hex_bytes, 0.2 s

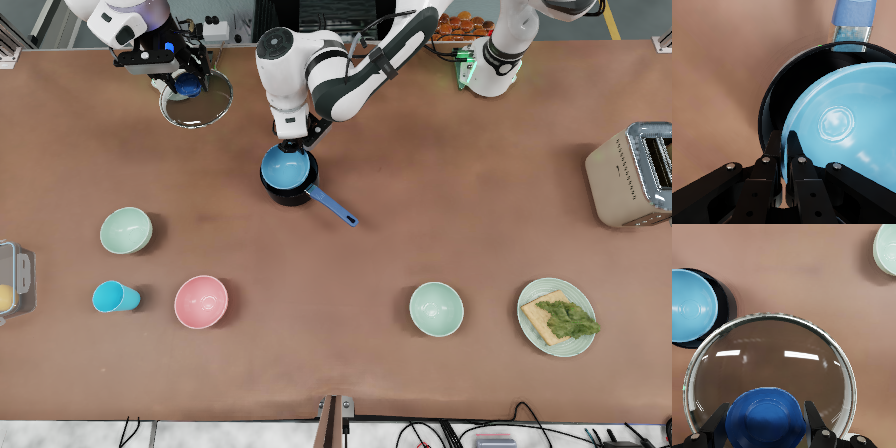R -336 607 531, 0 100 0, -100 0 -9, 63. L -107 807 491, 2 100 0, -65 1 -76, 7. Camera 940, -1 95 32, 100 1 0

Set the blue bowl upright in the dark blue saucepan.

800800800800800800BF98077FD84C800800800FFA
